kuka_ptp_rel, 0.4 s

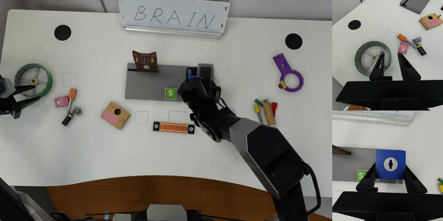R joints 38 130 -71 -14 -29 27, 441 -85 65, 70 -1 -71, -2 -100 0, 66. L joints 35 136 -79 28 -59 90, 390 436 58, 46 -68 -57, -82 -57 1, 39. Camera 195 14 951, 17 1 -99, 3 -100 0

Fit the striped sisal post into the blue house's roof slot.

R: PTP_REL {A1 0.01, A2 -0.03, A3 -0.25, A4 0.30, A5 -0.29, A6 0.12}
R: GRIP(83.5)
L: GRIP(38.5)
